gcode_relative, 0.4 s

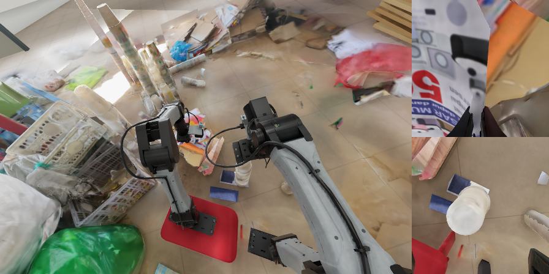R 265 -13 459, 21 16 -96, 46 -88 -5, 89. L 348 322 259, -5 1 -100, -92 -38 4, 8. Camera 35 -1 964, 43 28 -86, 29 -94 -16

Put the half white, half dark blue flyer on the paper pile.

T1 G91 G1 X0.2 Y9.2 Z-8.6 A-0.5 B0.0 C2.8 S90.4
T2 G91 G1 X-6.0 Y-2.7 Z-20.6 A-0.2 B0.8 C0.1 S0.0
